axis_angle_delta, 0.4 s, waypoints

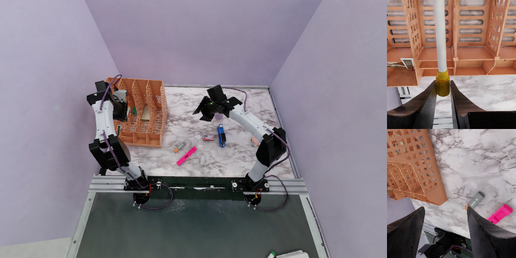R 341 -2 202, 44 48 -76, -27 -74 -62, 51. L 310 408 195, 40 -4 -91, -7 -100 2, 15. Camera -180 34 939, 50 -1 -86, 1 -100 2

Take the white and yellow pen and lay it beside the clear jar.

right position: 0.3 0.4 0.3; rotation: 0.69 -0.49 0.53 1.1; gripper: 5.1
left position: -0.1 -7.6 0.1; rotation: -0.92 0.18 -0.33 9.9; gripper: 0.0
